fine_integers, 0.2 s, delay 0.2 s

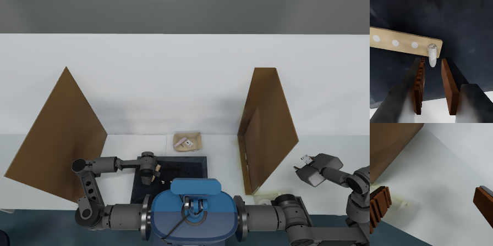R 218 -486 377, 58 -1 -81, 50 -79 37, 68. L 266 235 61, 1 9 -100, -98 21 1, 14. Camera -152 32 1233, 56 0 -83, 1 -100 0
21834,-48627,37716,26543,9121,8445,6800,26632,23451,6089,-19316,23905,951,1385

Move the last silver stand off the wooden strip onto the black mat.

21837,-48632,37718,26550,9126,8436,6800,26643,23455,4432,-19262,23908,861,1260
